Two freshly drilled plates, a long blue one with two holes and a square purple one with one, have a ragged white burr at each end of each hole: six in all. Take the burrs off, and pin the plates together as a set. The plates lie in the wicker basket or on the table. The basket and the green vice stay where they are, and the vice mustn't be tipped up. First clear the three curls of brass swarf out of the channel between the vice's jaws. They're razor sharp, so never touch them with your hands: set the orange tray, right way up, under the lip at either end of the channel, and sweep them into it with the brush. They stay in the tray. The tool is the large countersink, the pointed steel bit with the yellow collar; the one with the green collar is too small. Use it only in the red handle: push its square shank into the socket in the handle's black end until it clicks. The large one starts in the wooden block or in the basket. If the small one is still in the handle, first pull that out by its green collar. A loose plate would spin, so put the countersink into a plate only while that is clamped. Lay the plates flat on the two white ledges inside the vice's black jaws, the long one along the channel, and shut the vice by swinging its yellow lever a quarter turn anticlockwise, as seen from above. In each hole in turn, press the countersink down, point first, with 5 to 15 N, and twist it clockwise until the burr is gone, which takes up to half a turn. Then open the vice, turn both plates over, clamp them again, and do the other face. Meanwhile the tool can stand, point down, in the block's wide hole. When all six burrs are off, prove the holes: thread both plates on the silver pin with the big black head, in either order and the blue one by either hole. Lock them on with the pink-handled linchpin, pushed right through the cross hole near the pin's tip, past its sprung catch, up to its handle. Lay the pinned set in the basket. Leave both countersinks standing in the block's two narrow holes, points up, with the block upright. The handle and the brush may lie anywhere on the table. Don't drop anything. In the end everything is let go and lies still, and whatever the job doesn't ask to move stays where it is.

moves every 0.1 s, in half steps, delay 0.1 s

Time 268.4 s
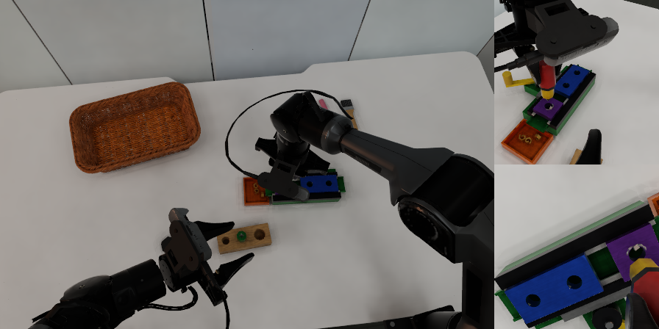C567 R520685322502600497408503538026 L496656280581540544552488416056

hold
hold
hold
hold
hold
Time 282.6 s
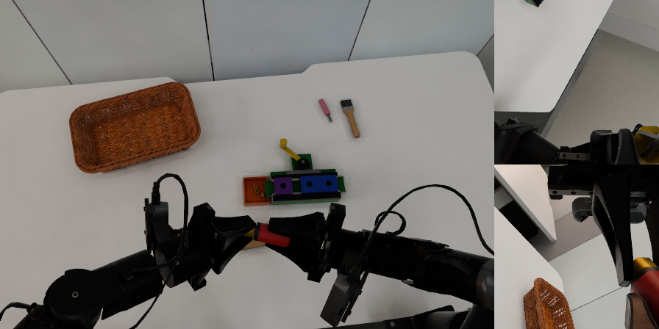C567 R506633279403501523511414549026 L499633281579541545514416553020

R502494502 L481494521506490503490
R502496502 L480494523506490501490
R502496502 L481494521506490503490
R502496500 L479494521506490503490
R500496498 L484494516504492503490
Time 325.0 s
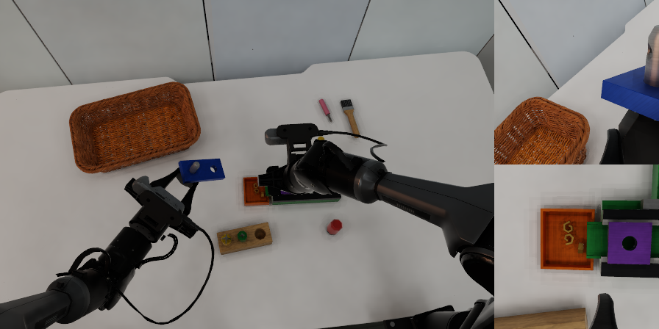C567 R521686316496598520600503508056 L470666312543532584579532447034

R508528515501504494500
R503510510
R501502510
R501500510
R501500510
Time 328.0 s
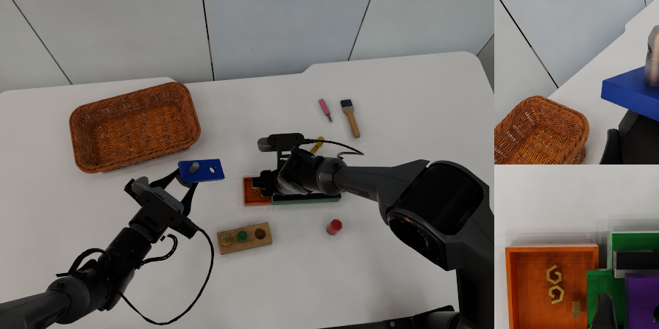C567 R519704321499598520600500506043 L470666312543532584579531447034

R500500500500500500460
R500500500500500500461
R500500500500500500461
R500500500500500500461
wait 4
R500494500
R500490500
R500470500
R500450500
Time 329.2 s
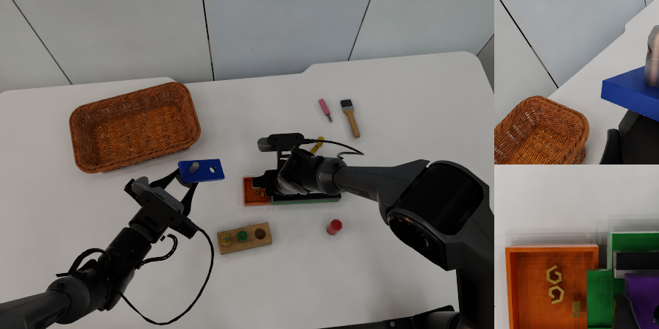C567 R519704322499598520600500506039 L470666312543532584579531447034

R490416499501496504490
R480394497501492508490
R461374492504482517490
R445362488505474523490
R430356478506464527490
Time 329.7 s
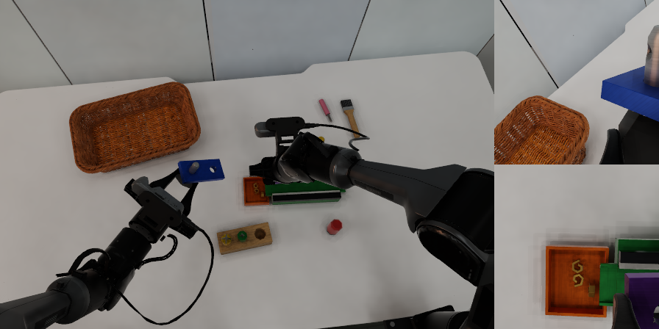C567 R515687323492597523599506511039 L470666312543532584579531447034

R421354470508458529490
R413358457506448531490
R409362448505442533490
R406378440505438533490
R406392436506436531490
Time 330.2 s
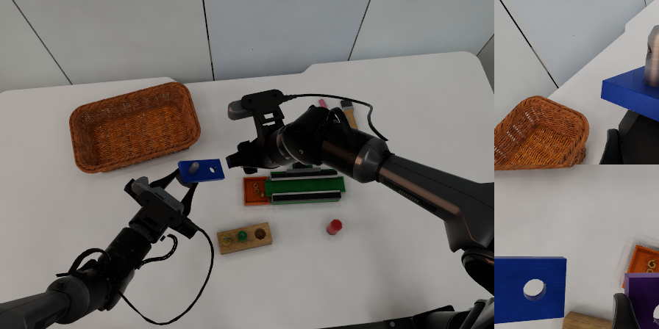C567 R498659319464591521588525541039 L470666312543532584579531447034

R429424447505450523490
R451450459502464516490
R476474472501480508490
R487486480499488504490
R492492485498494502490
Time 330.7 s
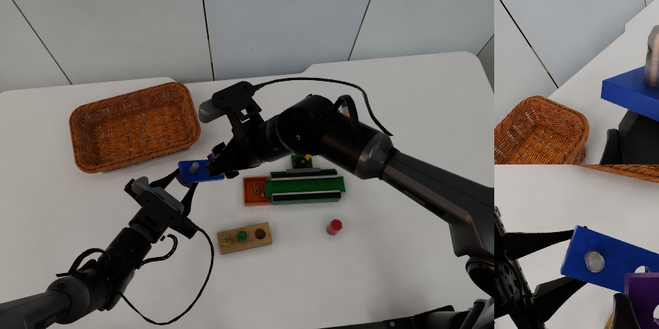C567 R487648313448585513571534562039 L470666312543532584579531447034

R494492487
R494492487
R494492487
R494494489
R497496492
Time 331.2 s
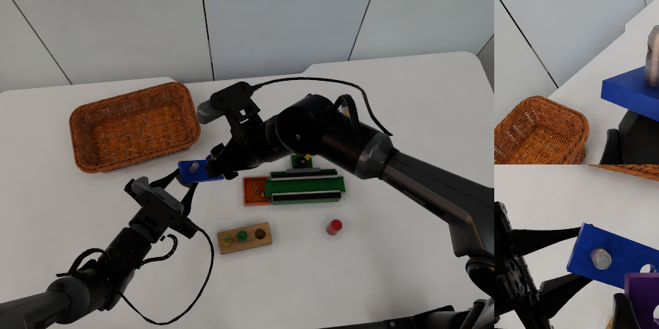C567 R487647312448585511570535563039 L470666312543532584579531447034

R499498496
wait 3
R494498501
R488496500
R469494502498498500490
R457496504494500497490
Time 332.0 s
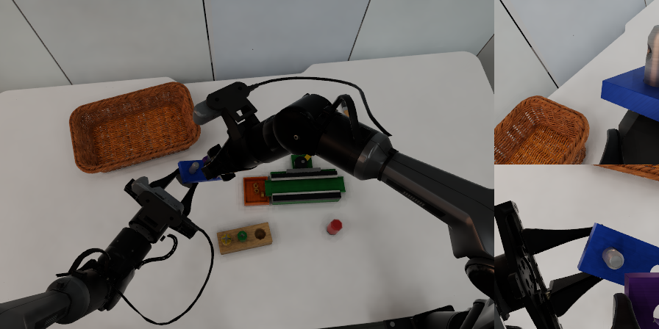C567 R485646312447584510568535564039 L470666312543532584579531447034

R457504504495500495490
R465512503495500493490
R479514503497502493490
R491516505
R497512506
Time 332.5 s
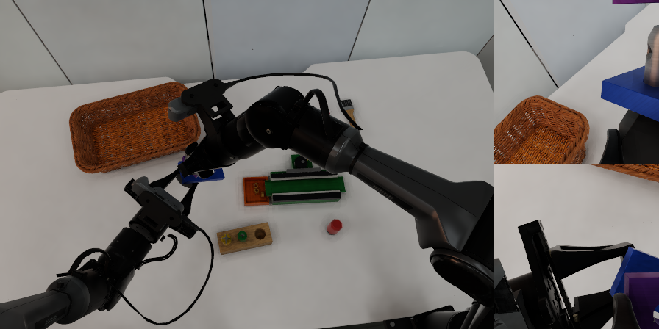C567 R477645311448585507568537563039 L470666312543532584579531447034

R499510506
R501508504
R501508504
R501508504
R501508504
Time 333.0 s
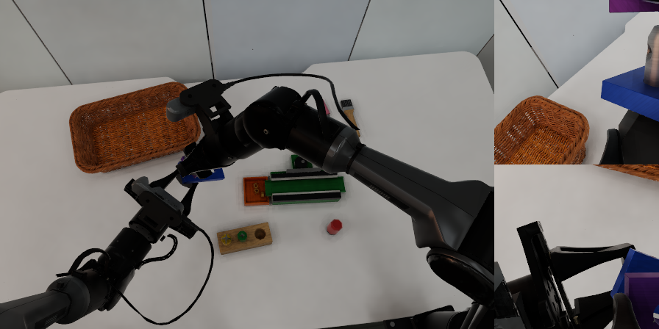C567 R477646312448585507568537563039 L470666312543532584579531447034

R501508504
R502504502
hold
hold
hold
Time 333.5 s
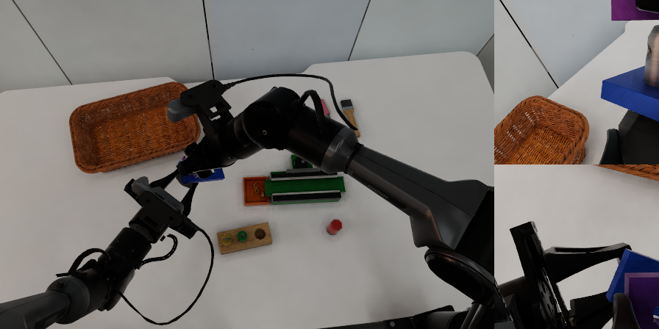C567 R477647312449586508569536563039 L470666312543532584579531447034

R500502500502500502490
R500502502
R498504502503500505490
R500504502505500505490
R498506502
R496502501
R494502499
R492506499
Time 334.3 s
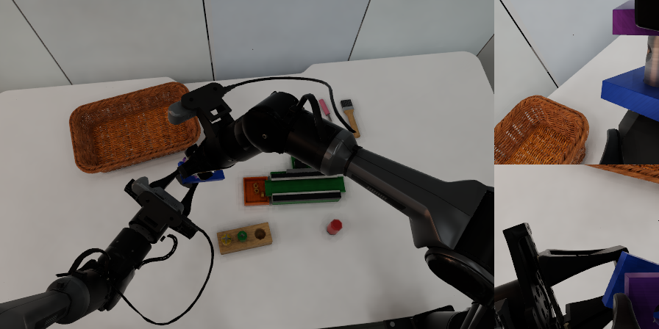C567 R477649312448585509569535563039 L470666312543533584579531447034

R490516499
R486522498
R486528498
R486530498
R490524499
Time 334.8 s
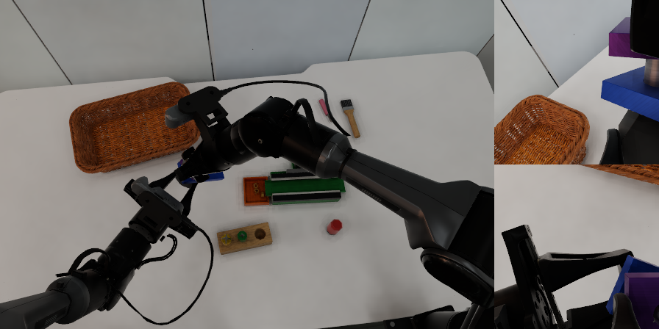C567 R475651312448585510569535564039 L470666312543533584579531447034

R494518499
R496510499
R498506500
R498506500
R498506500
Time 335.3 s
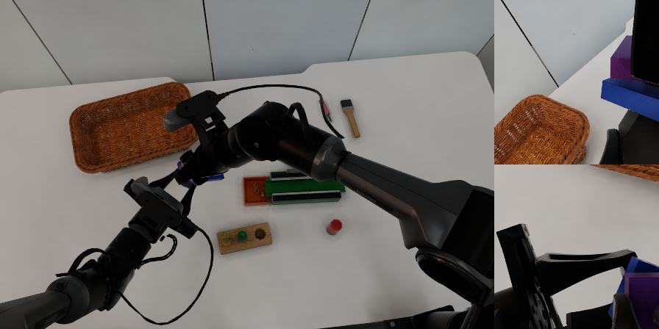C567 R474653312448585510569535564039 L470666312543533584579531447034

R498504500
hold
hold
hold
hold
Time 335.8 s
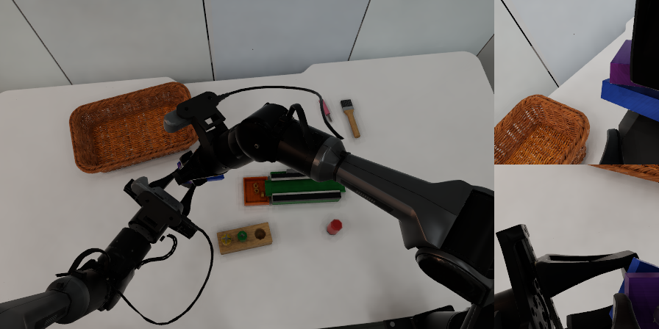C567 R474653312447584510568536564039 L470666312543533584579531447034

R500502500500500500517
R500500500500500500517
R500500500500500500515
hold
hold
hold
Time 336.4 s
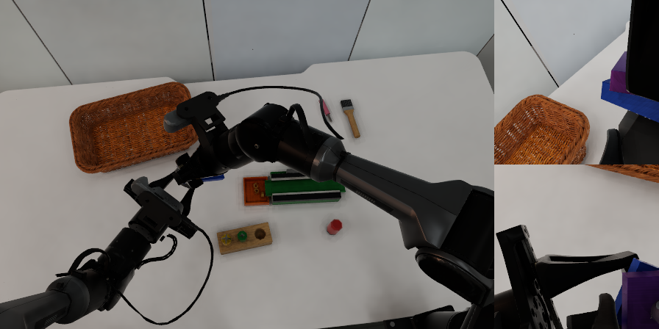C567 R474653312447584510568536564055 L470666312543533584579531447034

hold
R504494501
R508488499
R521470497
R533452495
R543444498
R549446509500504498500
R539466510 L518502503499504496490
R525482506 L538502505497508492490
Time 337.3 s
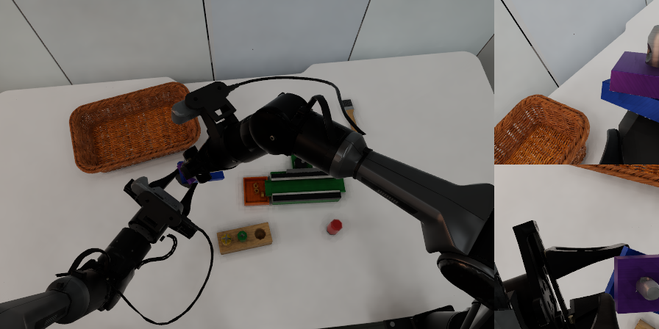C567 R479645312446583511568536563055 L470666312543533584579531447034

R533512537501506492500 L586508508491522480490
R546532571504512488500 L626510510486532472490
R569556611506518485479 L656516500479540467490
R580572631509520483479 L667520488475544466490
R587576638511520483488 L668528474470544467490
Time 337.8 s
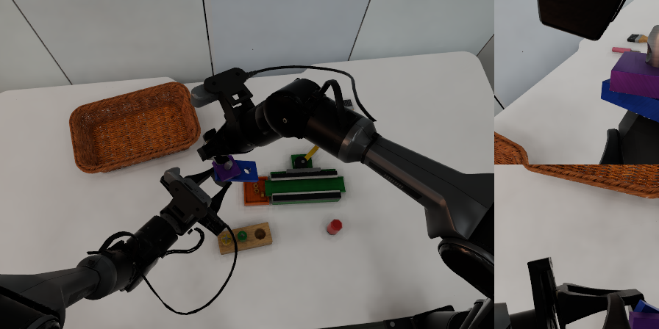C567 R488652325453587515576531558036 L493669313564532570570512430034

R591572639512520484500 L665534461468544471490
R598570632512520484500 L653536452469540475490
R605570626512518484500 L639534448469538479490
R612570619511518483500 L597524460478526485490
R619572614511518483500 L563514473485516490490
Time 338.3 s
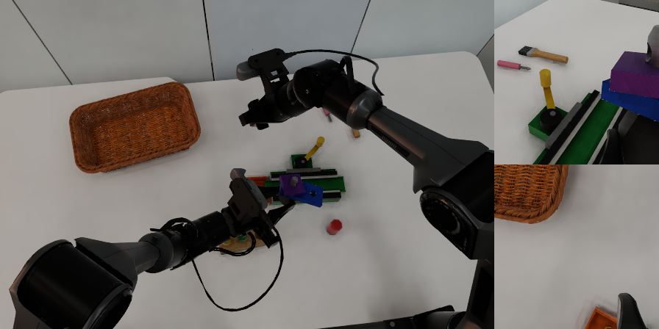C567 R508670349466591524586519548035 L522677304585532542548486414034

R624572605509516483500 L530504488493508495490
R629572600509516483500 L515498496497502495490
R634572590507514483500 L506496501
R639574583507514483500 L504496503
R635568570506514485500 L504496503
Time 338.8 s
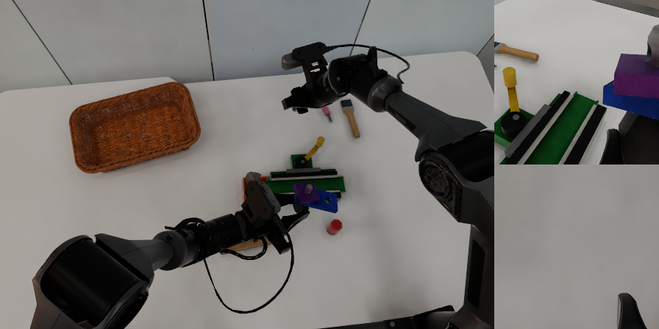C567 R534687367479593529592508538035 L525679302586532539546482413034

R629564559504512484500 L504496503
R593542544504508488500 L504496503
R560524529505504493500 L504496503
R527504520505502495500 L502496500
R512494514
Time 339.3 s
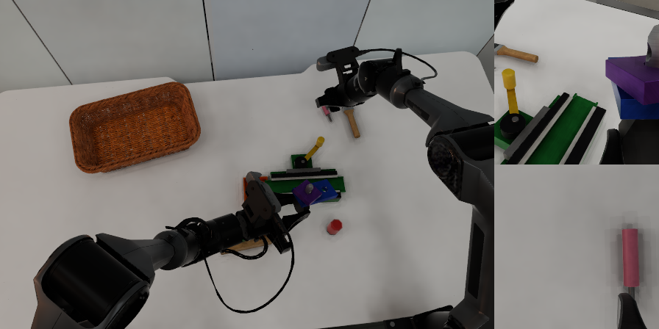C567 R552697373487594530595502532035 L526678302587531539545482413034

R508494511
R507494509
R505494509
R505492509
R505494507
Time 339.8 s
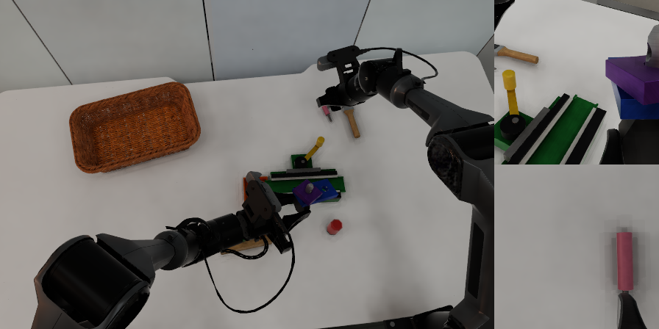C567 R552697374488594531594501533035 L526678302587531539546482413034

R503496505
hold
hold
hold
hold
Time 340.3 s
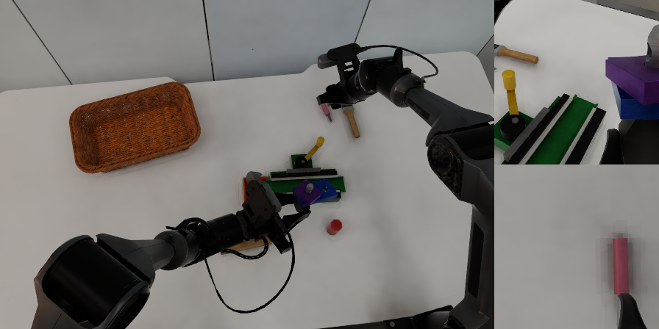C567 R552696375488594532595500532035 L526678302587531539546482413034

hold
R496508501
R491516505
R482532510
R474544514500498500500
R473550516
R475550517
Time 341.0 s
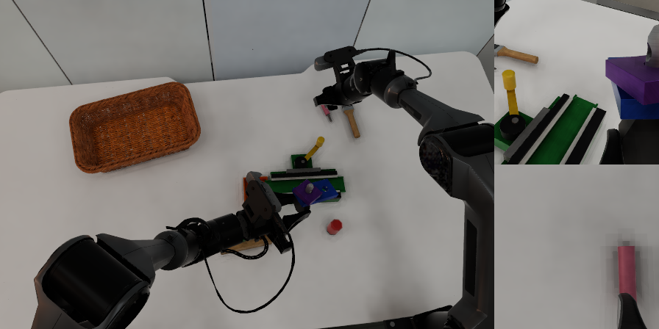C567 R551702376489594531595501532035 L526678302587531539546482413034

R481544517
R485538518
R488526514
R490514511
R491504507
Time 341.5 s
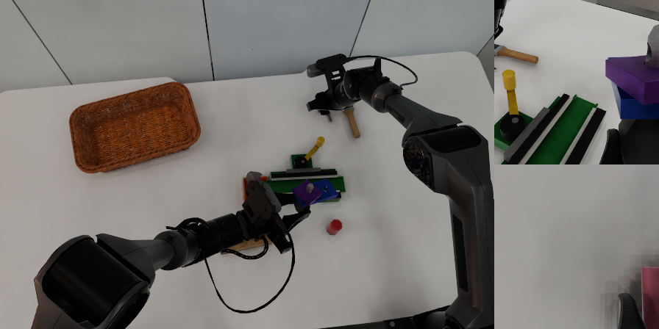C567 R549711379489595531595501532035 L526678302587531539546482413034

R491498505
R492498503
R492498503
R493498503
R496498501
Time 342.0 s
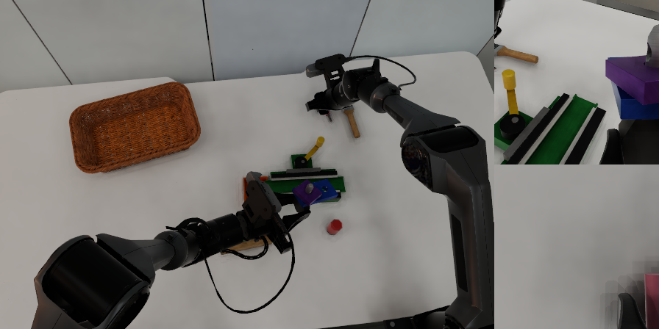C567 R548711379489594531595501533035 L526678302587531539546482413034

hold
hold
hold
R500500500500500500465
R500500500500500500465
R500500500500500500480
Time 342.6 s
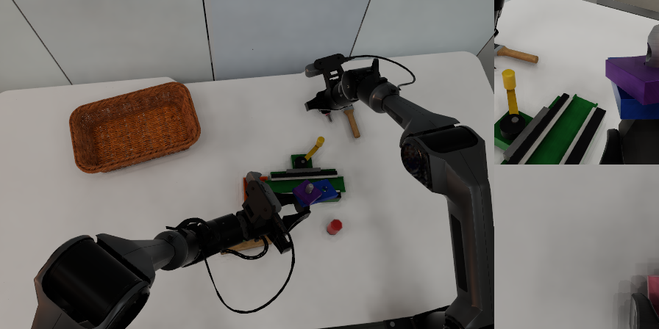C567 R548711380488594532594501533011 L526678302587531539546482413034

R500500500500500500490
R500500500500500500490
R500500500500500500490
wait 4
R500496500
R500490500
R500468498
R498446498
R483418481497498504490
R467402463493498505490
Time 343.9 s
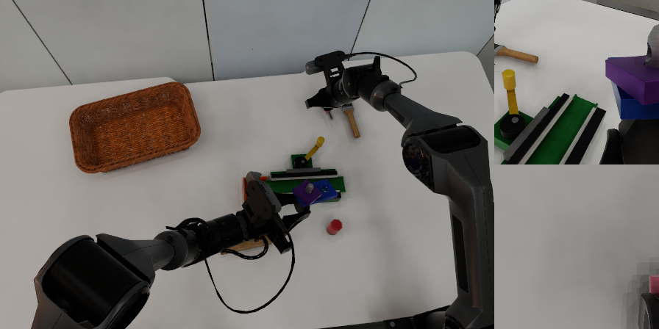C567 R547705380488594533594500533011 L526678302587531539546482413034

R442398429487496508490
R422402400482494512490
R413408376478492513490
R412412366476492515490
R422416357474492514490
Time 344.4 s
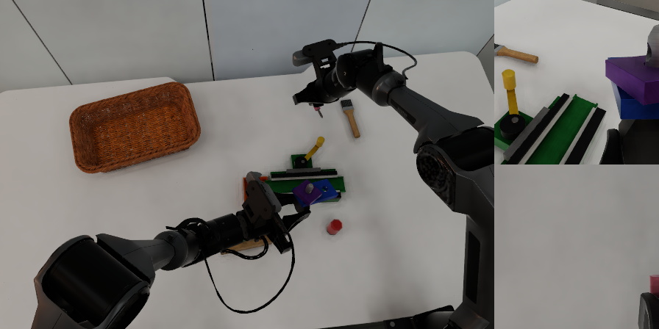C567 R534686367481594527592507538011 L526678302587531539546482413034

R429418350474492512490
R440422344474490512490
R448426341474490510490
R465444351476492509490
R479460366479494507490
